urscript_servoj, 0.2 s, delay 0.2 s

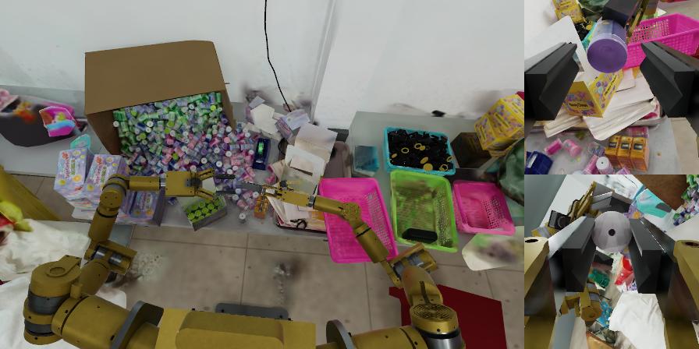R joints -63 64 63 -89 109 42 -12, 465 46 324, 17 99 0, 52 -9 -85, 23. L joints 50 72 -78 -102 -75 70 45, 463 97 322, 19 -96 -21, -96 -14 -25, 46. Camera -6 -38 1243, 49 3 -87, 9 -100 2
servoj([-1.0929, 1.1095, 1.0946, -1.5554, 1.9001, 0.7373, -0.2042]) # right
rq_move(190) # right
servoj([0.8790, 1.2576, -1.3603, -1.7833, -1.3038, 1.2206, 0.7832]) # left
rq_move(125) # left

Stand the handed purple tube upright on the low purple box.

servoj([-1.0930, 1.1093, 1.0951, -1.5535, 1.9010, 0.7381, -0.2048]) # right
rq_move(255) # right
servoj([0.8762, 1.2738, -1.3482, -1.7767, -1.2873, 1.2088, 0.7868]) # left
rq_move(255) # left
